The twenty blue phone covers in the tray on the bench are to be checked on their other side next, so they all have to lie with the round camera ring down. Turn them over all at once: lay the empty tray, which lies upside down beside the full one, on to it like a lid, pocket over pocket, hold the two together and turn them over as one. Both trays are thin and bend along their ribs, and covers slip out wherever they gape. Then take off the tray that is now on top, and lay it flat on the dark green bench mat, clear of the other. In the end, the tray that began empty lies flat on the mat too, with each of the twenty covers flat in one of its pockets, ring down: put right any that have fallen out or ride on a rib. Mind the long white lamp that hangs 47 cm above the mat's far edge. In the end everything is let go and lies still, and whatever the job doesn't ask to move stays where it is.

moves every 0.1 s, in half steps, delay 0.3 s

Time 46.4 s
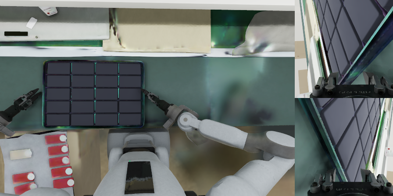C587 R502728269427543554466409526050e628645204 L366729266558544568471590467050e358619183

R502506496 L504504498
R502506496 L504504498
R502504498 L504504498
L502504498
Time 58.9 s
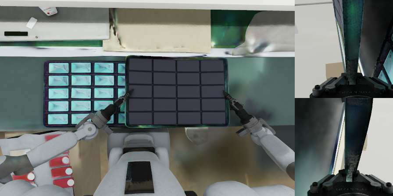C587 R611714268439513578487401506010e640621180 L494714267573515567483599496010e371654181

R575486518504506496491e494524492 L572496502500504502490
R573486518504504496491e495526490 L572494502
R567496518506504494491 L566506500498502502490e544544504
R553506517504502492491 L556518499498502506490
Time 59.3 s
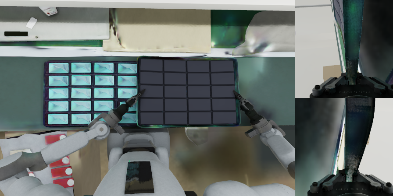C587 R626715268442515580486401508010e639624180 L509715267573517566482598494010e378664182

R539504516504500492491 L542518502498500506490
R533496518506500494491 L534512502500500504490
R525496515506500496491 L528508502
R515498515506500496491 L518510501500502504490
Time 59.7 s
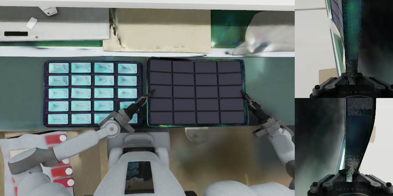C587 R638719268444519581481402510010e638630179 L521718267573522564479597492010e386671184

R509498515504500496491 L510512501
R505496514 L506508502500500502490
R505494514506500498491 L506508500500500502490
R503494514506500496491 L506506500500500502490
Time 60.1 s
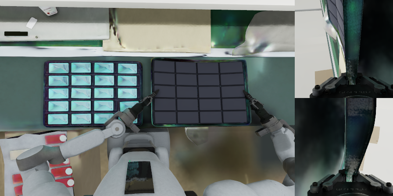C587 R643722269445522581477403510010e637634180 L526721267573525564476597490010e390675185

R503492512e496508492 L504506500500500502490
R503496512e496510492 L504506500500500502490
R503500510502500498491 L504506500500502504490
R501496510 L504504500
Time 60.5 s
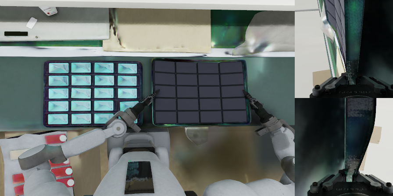C587 R644724269445522581475404510010e636636181 L527723267572527564474596490010e391676186

R500494508 Le505504490
R500492508 Le505504488
R498492508
R498492508
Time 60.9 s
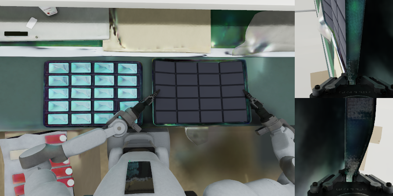C587 R644725270446523581475404510010e635638180 L527724267572529563472595489010e392676186

R498494508
R498494506
R498496506
R498496504
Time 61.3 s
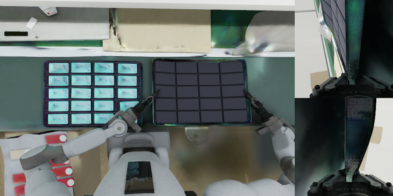C587 R644724270445523581474404510010e636637180 L528724267572529563472595489010e392676185

R498496504
R498498502
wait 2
R498498502502500500525 L500502500500500500524
R498498502502500500525 L500502500500500500524
R498498500500500500519 L498500500500500500519
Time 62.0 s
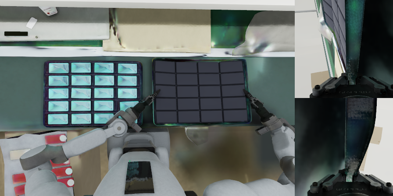C587 R644724270445523581474404510010e636638180 L528724267572528563472595490010e392676185

R500498500500500500505 L500496502502498498506
R502496500
hold
hold
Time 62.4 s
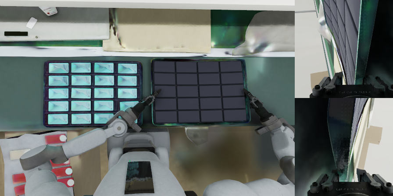C587 R644724270445523581474404510033e635638180 L527725267572528563472595490033e392676185

R504504502490502503500 L496504502492498500500
R508510504478506507500 L490510503484496501500
R510510507473506509500 L490508505482496501500
R506508506471504510500 L490506507484496499500
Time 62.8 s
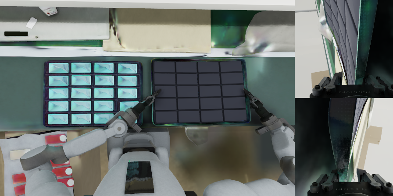C587 R644724270446524581474404511033e636637180 L527725267572529563472595489034e393676185

R518506507476502501507 L476502507486498507506
R530500506481500489507 L460500506485500515506
R536498504488500491505 L456490508492500508505
R534496504 L460488504
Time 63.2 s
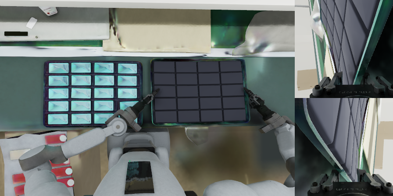C587 R646727272447536577480407530034e637632180 L525728267570538561471592476034e391675185

R518480499 L452460493
R504454498500500498500 L449422487500498500500
R489440489500494498500 L435408482500494500500e440436467
R475442487500490500500 L423422474500492500500e436424458
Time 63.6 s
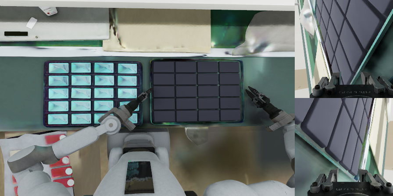C587 R652726272449543574477410536039e638629181 L515727268567545559466589470040e384669185

R467456486498490502505 L425446474498494500506
R469466486498492500505 L437456479498494500506
R469474484498492500500 L439464481
R479486487498494500500 L465476486
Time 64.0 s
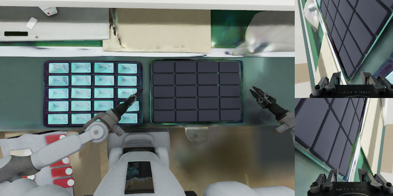C587 R650715271446543573475410535040e640618179 L501713265564546561466589468040e372656180

R477488487500494500500 L461482488500496500500e479452483
R471484484498492500500 L447478481498494500500e473432482
R467480482498490500500 L433476478498494502500
R479488489498492500500 L463482488
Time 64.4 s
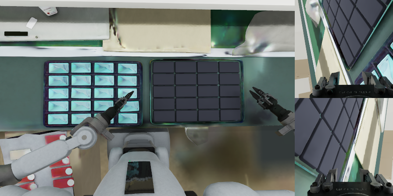C587 R646710269443543570473410533044e641610178 L490707262562547563467588467045e364642177

R475490487498492500505 L463486488500496500505
R469484484500492500505 L445482483498494500505
R465480484500490500500 L431482480498494504500
R477492485498494500500 L461486486
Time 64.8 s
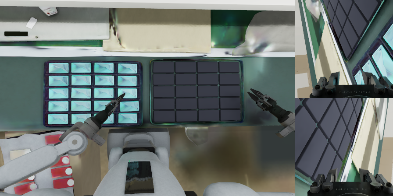C587 R640706267439543566471410532044e641606177 L479704258560548564468588465046e359627176

R477490487498494500500 L461488486500498500500
R469488484498490500500 L445484483498494500500
R463484482498488500500 L431488476498494504500
R476490491500494500500 L463490482
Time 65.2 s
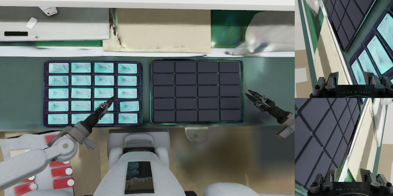C587 R635703265436543563469410530048e641601177 L469701256557549566468587463049e357610179

R476488491500494500506 L459494484498496502506
R469486486500490500506 L443488481498494500506
R463484482500488500505 L431490476496494502500
R476490491500494500500 L457496484e517446527
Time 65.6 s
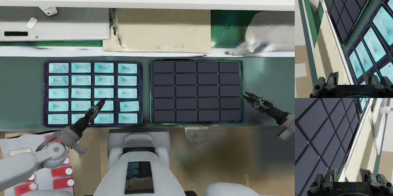C587 R629700262432544559467410529049e641597176 L458698253554549568469587462050e358594185

R476490491500494500500 L455496485498498502500e519452525
R469488486498492500500 L441490483498496502500
R463484482498488500500e495470510 L423492478498494504500
R477490489500492500500e497478512 L455494487
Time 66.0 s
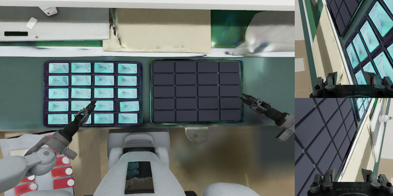C587 R624698260429544555466410527054e640594176 L448695249552550569471586459055e361580190

R477492489500492500506 L453496487498496502505
R467490484498492500506 L441488485498494502505
R461484484500490500500 L423492480498492504500
R475490489500492500500 L453496487
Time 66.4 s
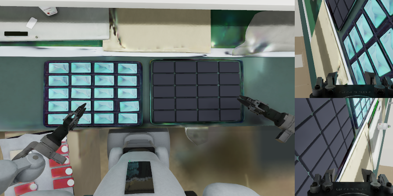C587 R618695257426544551464410525054e640590177 L437693246550551570471586458055e366571194

R475492489498492500500 L451496487498496502500
R469488486498490500500 L439488485498494502500
R463484484500490500500 L421490480498494504500
R476490491500494500500e493478514 L453496487
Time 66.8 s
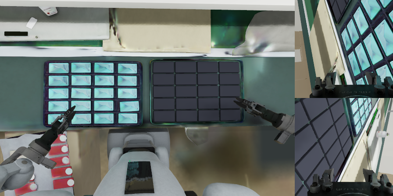C587 R612693255423544546463410523059e639586177 L427691243547552571472585456059e369565195

R477490489500492498506e493476516 L451496487500496504506
R469490484498490498506 L441488483500494502506
R461486482500488500500 L423490480498494504500
R475492487500494500500 L449496489
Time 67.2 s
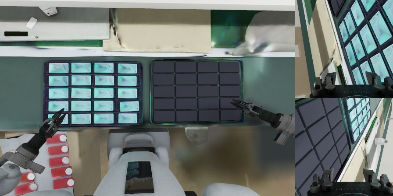C587 R607690253421544542461410521060e638583178 L415689240544553572473585454060e372560197

R475490489500494500500 L449494487498496502500
R469488484498490500500 L439488483498494500500
R465486484498490500500e491476516 L427490480498494504500
R476490491500494500500e493480518 L451496487500496504500e501490478
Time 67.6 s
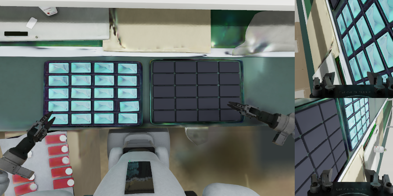C587 R601688250418544537460410519064e637579179 L405687237541554573474584452065e374558197

R481494489500494500506 L459496490500496502505e500490470
R481494489498494500506 L462494492500496500505
R482492491500494500500 L462494490
R486496491 L470496492498498502500
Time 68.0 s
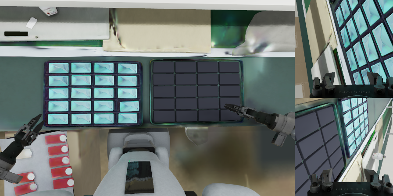C587 R596686248416544532459410517065e635576181 L394685234538555574475583451065e375556196

R488496493500496500500 L474496493e501490474
R490498493 L478496495e500490466
R492498496e495488514 L480496497
R492498498498498498500e495488516 L484498497500498502500
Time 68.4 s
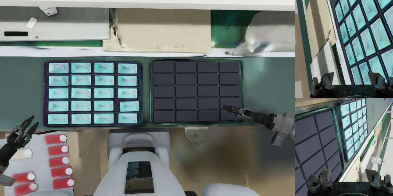C587 R593684246415544530459410515069e635574182 L388685232537556574476583449069e374556194

R494498496 L488498495
R494498496500498500500 L488496497e499496478
R494500496 L486496497e500494472
R494500496 L486498499
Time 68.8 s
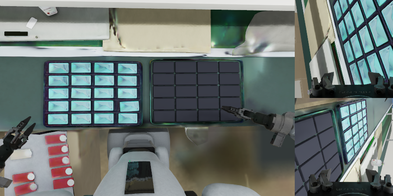C587 R591684246415545528458411515069e634572183 L385684231536557574476582449069e374554190

R496502496 L492500500
R500502496
R502502498
R500502498
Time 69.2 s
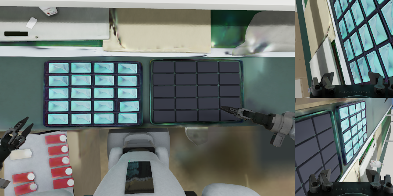C587 R590683245415544528458410514069e634572183 L383684231535556575476583449069e374554187

hold
hold
hold
hold
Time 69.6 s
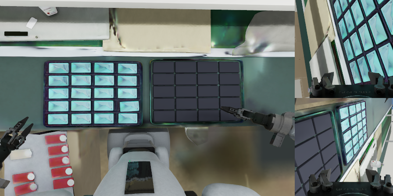C587 R590683245415544528458410514069e634572183 L383684231535557575476582449069e374554187

hold
hold
hold
hold
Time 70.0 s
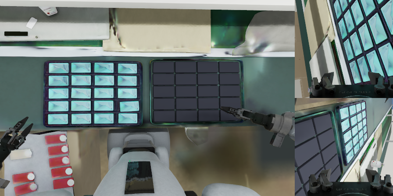C587 R590683245415545528458410514069e634572183 L383684231535557575476582449069e374554187

hold
hold
hold
hold
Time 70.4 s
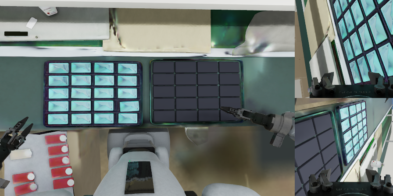C587 R590683245415545528458410515069e634572183 L383684231535557575476582449069e374554187

done
